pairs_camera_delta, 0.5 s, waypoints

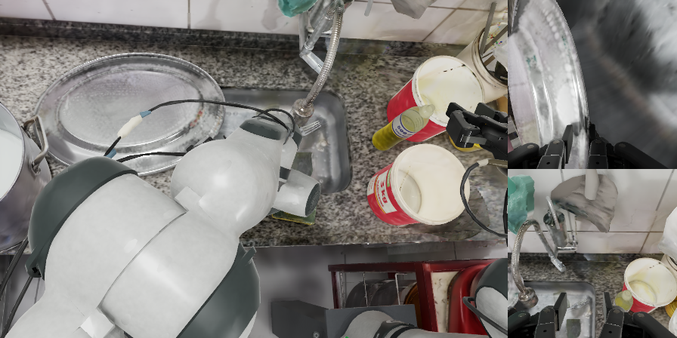R 321 -86 588, -14 -53 84, 99 0 17, 45. L -147 -39 965, -75 -28 60, 25 72 65, 21. Camera 1084, 16 -25 -96

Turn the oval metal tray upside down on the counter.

R: position x=+0 y=+0 z=+0 grip=-1 | L: position x=-1 y=-1 z=-6 rotation rx=+0.1 ry=-0.2 rz=+0.1 grip=-21
